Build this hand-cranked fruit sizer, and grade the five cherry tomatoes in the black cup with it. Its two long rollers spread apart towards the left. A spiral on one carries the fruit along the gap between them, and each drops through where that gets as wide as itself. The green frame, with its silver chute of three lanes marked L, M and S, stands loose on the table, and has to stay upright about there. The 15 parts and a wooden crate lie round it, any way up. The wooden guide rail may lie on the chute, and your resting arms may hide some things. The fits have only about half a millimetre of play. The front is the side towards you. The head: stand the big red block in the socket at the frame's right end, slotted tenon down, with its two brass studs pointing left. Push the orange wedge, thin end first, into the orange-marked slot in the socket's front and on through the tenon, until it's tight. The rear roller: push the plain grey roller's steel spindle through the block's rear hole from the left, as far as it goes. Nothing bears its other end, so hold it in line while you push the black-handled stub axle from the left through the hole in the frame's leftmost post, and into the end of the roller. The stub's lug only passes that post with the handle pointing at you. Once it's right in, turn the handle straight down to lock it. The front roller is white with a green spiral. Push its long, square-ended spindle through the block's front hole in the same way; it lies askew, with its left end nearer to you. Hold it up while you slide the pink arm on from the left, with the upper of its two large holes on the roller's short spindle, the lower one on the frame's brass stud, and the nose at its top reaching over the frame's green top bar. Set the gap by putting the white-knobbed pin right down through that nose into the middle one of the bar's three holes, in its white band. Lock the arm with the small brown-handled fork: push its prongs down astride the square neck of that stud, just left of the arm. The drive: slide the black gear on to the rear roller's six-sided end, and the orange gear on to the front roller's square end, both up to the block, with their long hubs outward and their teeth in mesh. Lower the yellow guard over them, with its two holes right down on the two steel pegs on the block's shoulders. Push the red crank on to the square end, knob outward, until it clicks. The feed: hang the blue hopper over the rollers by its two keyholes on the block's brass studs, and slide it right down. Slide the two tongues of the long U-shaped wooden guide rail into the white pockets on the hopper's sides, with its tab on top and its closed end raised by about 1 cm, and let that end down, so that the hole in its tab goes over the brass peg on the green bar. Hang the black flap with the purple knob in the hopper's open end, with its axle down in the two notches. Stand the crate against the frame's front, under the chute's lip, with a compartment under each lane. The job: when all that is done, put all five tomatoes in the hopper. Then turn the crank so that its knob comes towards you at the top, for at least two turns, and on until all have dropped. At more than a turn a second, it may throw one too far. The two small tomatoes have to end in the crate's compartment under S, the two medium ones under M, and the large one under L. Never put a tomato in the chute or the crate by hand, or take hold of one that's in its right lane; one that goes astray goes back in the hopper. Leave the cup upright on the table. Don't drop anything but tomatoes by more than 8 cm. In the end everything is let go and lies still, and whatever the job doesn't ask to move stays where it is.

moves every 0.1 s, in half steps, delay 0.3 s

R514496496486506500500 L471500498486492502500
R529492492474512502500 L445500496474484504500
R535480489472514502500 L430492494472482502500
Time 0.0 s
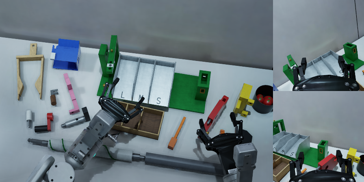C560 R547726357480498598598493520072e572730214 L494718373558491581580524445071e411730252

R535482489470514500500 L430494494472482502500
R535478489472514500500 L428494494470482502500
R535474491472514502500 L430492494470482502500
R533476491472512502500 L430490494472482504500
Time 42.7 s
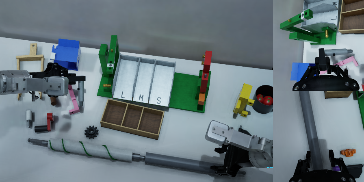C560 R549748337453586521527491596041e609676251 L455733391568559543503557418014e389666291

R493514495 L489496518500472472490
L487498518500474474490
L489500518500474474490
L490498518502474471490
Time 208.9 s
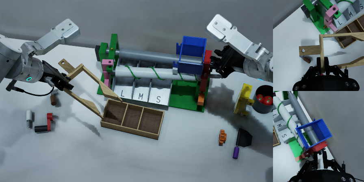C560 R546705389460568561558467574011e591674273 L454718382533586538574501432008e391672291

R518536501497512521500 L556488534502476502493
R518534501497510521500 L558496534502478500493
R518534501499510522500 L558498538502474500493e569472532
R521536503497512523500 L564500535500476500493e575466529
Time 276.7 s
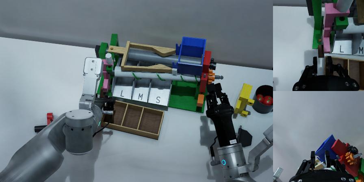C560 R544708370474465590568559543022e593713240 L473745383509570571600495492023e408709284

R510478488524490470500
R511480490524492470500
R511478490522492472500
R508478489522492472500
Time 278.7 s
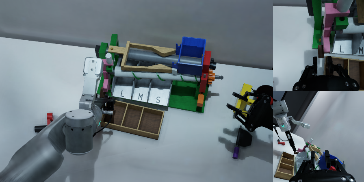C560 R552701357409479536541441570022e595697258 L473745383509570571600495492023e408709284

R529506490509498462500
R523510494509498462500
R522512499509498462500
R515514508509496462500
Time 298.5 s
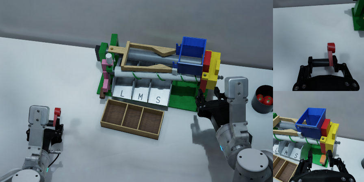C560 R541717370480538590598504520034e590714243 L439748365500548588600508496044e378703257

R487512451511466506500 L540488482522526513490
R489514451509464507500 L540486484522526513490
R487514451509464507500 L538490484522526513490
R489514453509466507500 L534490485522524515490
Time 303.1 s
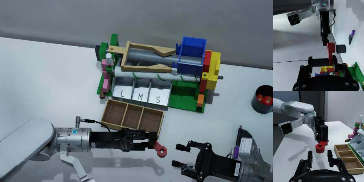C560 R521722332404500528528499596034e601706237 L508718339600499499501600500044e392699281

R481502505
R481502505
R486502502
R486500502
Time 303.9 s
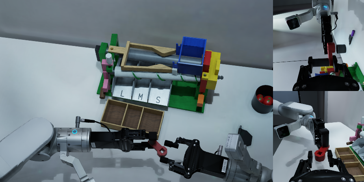C560 R513722334404499528528500596034e598708240 L508718339600499499501600500044e392699281

R496500499502500500466
R498502498500498500477
R498502498500498500477
R498500498500500500477
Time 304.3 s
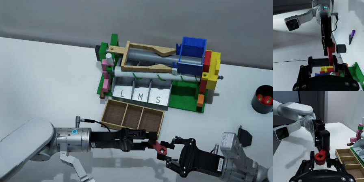C560 R512722335404499528528500596024e597709241 L508718339600499499501600500044e392699281

hold
hold
L500500500500500500514
L502500500500500500509
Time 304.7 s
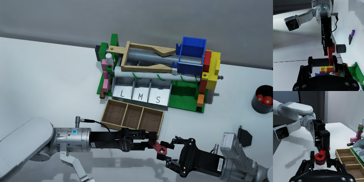C560 R512722335404499528528500596024e597709241 L508718339600499499501600500044e392699281

L484500500500500500508
L468500501
L468502503
L474500502
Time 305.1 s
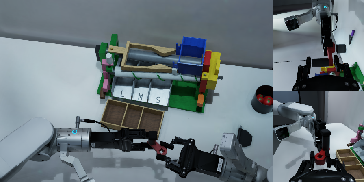C560 R511722334404499527527499596024e597709241 L508718339600499499501600500051e392699281

L478500499
L478500501
L482500501
L484500502
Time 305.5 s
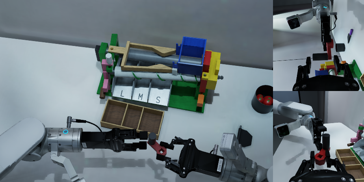C560 R511722334404499527527500596024e597709241 L502718339600499499501600500052e389698279

L484502502e490484501
L482502503e490482501
L484502504
L492500503
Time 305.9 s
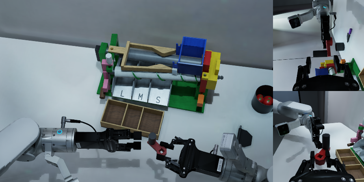C560 R511722334404499527527500596024e597709241 L499718339600499499501600500052e388697278

hold
hold
hold
R518500513491510509490
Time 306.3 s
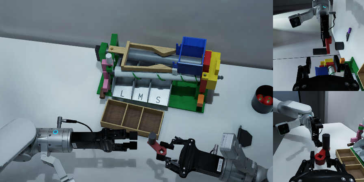C560 R511722334404499527527500596024e597709240 L497718339600499499501600500052e386695278

R534500527483520519490
R545504530479524521490
R545504530479524521490
R545504530477524522490
R545504528477524522490
R545502528479524521490
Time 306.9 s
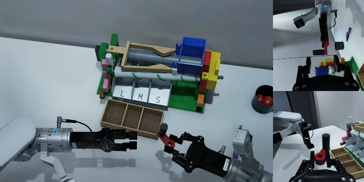C560 R518721340409491541539515591024e597710237 L497718339600499499501600500052e386695278

R545502528479524521490
R545502528479524521490
R544502526479524521490
R544502526479524523490
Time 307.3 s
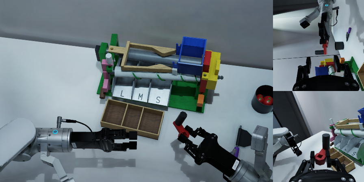C560 R527721346420485558550536579024e597712232 L497718339600499499501600500052e386695278

R543502528481524523490
R543502528481524521490
R540500526479524521490
R542498526479524523490
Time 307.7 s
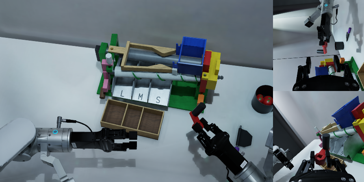C560 R536721352434483574555555562024e596714228 L497718339600499499501600500052e386695278

R540498526479522523490
R541500528481522523490
R541498528481524523490e477520493
R541500528479524523490e475520496
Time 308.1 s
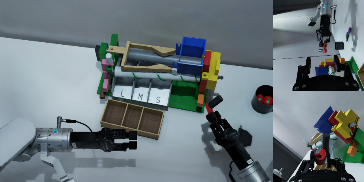C560 R545721358451486586555572542024e594716225 L497718339600499499501600500052e386695278

R539498529481524523490
R534502535481524523490
R526504539481524523490
R521502543481524523490
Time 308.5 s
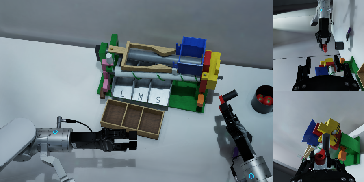C560 R555722365471495596546587518024e590720225 L497718339600499499501600500052e386695278

R517504548481524523490
R518506550481524523490
R518506550481524523490
R518506550483524523490
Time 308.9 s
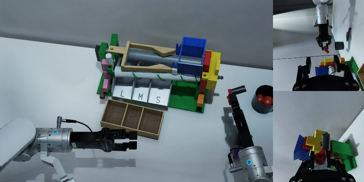C560 R559725372486505599534594500024e584723229 L497718339600499499501600500052e386695278

R515506546485522520490
R509502531490514514490
R504498526492512511490
R504504526490514512490
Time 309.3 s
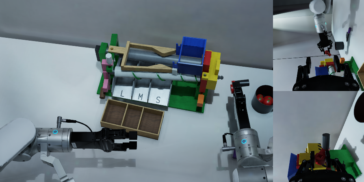C560 R563728382502519598518597481024e577725239 L497718339600499499501600500052e386695278

R500500526492512511490
R500498516495506507490
R497498509499504504490
R493500507
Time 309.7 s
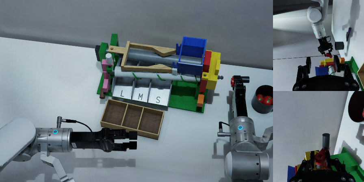C560 R564730387509528596506596472024e571724246 L497718339600499499501600500052e386695278

R487500508498502502490
R485500508
R485498508498502502490
R491498505
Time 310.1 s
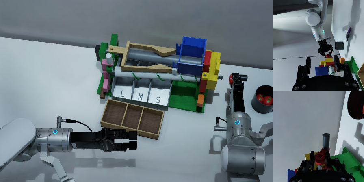C560 R563730388511529595504595471024e569724248 L497718339600499499501600500052e386695278

R496496503
hold
hold
hold
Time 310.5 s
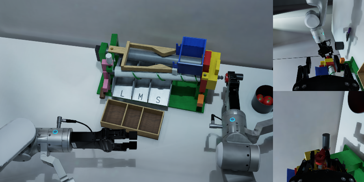C560 R560730389511530595502595469024e567724250 L497718339600499499501600500052e386695278

R496500503502502500490
R490500501504502499490
R484500502
R484502500504500499490
R490502499
R494502499
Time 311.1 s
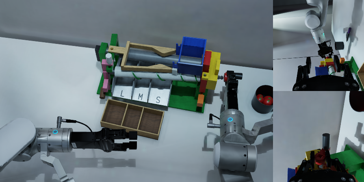C560 R559730390512529595502596471024e567724250 L497718339600499499501600500052e386695278

R494500501
R496500501
R496500501
hold
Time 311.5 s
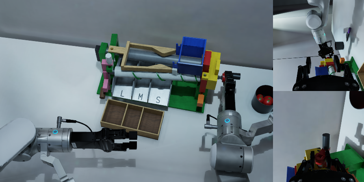C560 R558730390513527595502596472024e566724250 L497718339600499499501600500052e386695278

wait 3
R494500501
R490500499
R486500500
R484500500
R480500501
R478500501
R474500502
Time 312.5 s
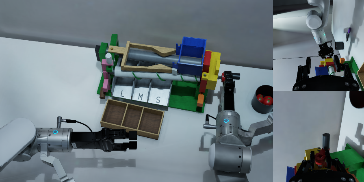C560 R558730390513527595502596473024e565724250 L497718339600499499501600500052e386695278

R470502502
R472502502
R472500500500494500490
R474500500500494500490
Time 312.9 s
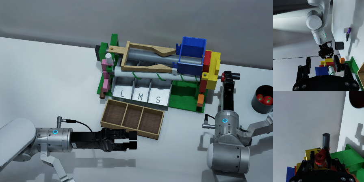C560 R558730390515527595502596473024e565724250 L497718339600499499501600500052e386695278

R482500501
R494500501
R494500501
R496500501
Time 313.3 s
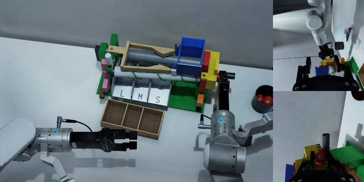C560 R555730390513527596503596473024e564724250 L497718339600499499501600500052e386695278

R496500501
R496500501
R496500501
R496500501
R496500501
R496500501
R496500501
R500500500
R504500499
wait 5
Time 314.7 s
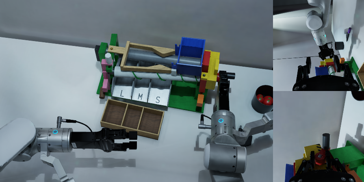C560 R555730390512527596503596473024e564724250 L497718339600499499501600500052e386695278

hold
R502500500500500500514
R502500500500500500509
R500494476500500498507
R503492451498500498500
R504500445493496491493
